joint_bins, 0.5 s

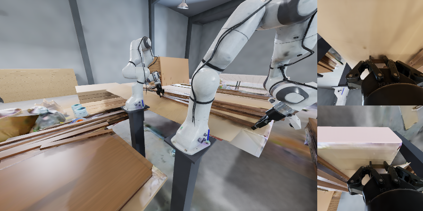R joints -58 25 20 -131 21 137 -146, 405 -547 351, 5 46 -89, -100 4 -3, 49. L joints 53 22 -29 -140 -27 147 139, 426 428 349, 2 -46 -89, 100 -1 3, 49. Camera -492 -571 737, 61 71 -36, 76 -65 1

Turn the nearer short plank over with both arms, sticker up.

128 125 129 131 128 122 129 57 129 126 126 131 127 121 126 59
